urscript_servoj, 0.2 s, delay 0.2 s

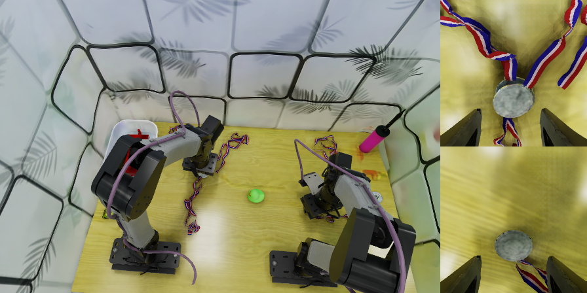R joints -15 76 33 -47 0 -37, 170 -274 37, 0 0 -100, 39 -92 0, 51. L joints -27 100 57 -41 -2 -18, 279 96 39, 10 -2 -99, -15 -99 0, 46. Camera -96 20 879, 49 2 -87, 7 -100 2
servoj([-0.2551, 1.3262, 0.5793, -0.8265, -0.0032, -0.6522]) # right
rq_move(110) # right
servoj([-0.4695, 1.7427, 0.9868, -0.7134, -0.0364, -0.3189]) # left
rq_move(124) # left

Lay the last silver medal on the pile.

servoj([-0.2623, 1.3611, 0.5310, -0.7506, -0.0005, -0.5447]) # right
rq_move(107) # right
servoj([-0.1597, 1.5148, 1.0470, -0.9779, -0.0061, -0.0135]) # left
rq_move(108) # left
